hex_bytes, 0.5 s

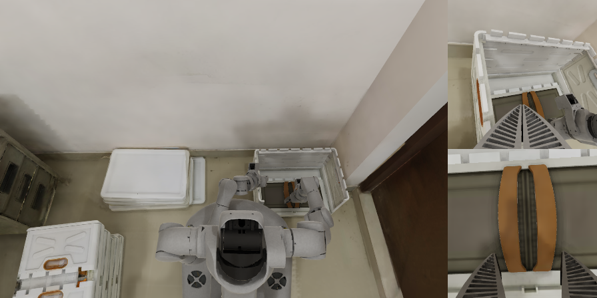R 427 1659 586, 0 100 9, 100 0 0, 97. L 217 1377 633, 48 75 45, 88 -42 -23, 0. Camera 1725, -1 86 51, 100 2 0

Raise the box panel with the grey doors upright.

7F780585D8008008002DD8127F77FD7F5803800FFF
